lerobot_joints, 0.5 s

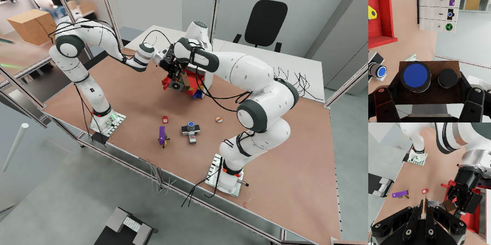R joints 38 -15 19 -115 23 117 -56, 229 -6 445, -8 39 -92, 97 25 2, 11. L joints -23 -7 -20 -131 -92 131 22, 341 -8 378, -11 -92 -38, 6 -39 92, 73. Camera -466 -403 1069, 53 25 -81, 43 -90 0
{"right_j1.pos": 38.1, "right_j2.pos": -14.5, "right_j3.pos": 19.2, "right_j4.pos": -115.2, "right_j5.pos": 23.3, "right_j6.pos": 117.4, "right_j7.pos": -55.6, "right_grip.pos": 12, "left_j1.pos": -22.9, "left_j2.pos": -6.7, "left_j3.pos": -20.0, "left_j4.pos": -131.4, "left_j5.pos": -92.4, "left_j6.pos": 131.0, "left_j7.pos": 22.0, "left_grip.pos": 83}

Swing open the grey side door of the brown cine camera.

{"right_j1.pos": 42.8, "right_j2.pos": -20.6, "right_j3.pos": 16.7, "right_j4.pos": -121.7, "right_j5.pos": 23.1, "right_j6.pos": 119.0, "right_j7.pos": -81.1, "right_grip.pos": 13, "left_j1.pos": -22.9, "left_j2.pos": -6.7, "left_j3.pos": -20.0, "left_j4.pos": -131.3, "left_j5.pos": -92.4, "left_j6.pos": 131.0, "left_j7.pos": 21.9, "left_grip.pos": 37}
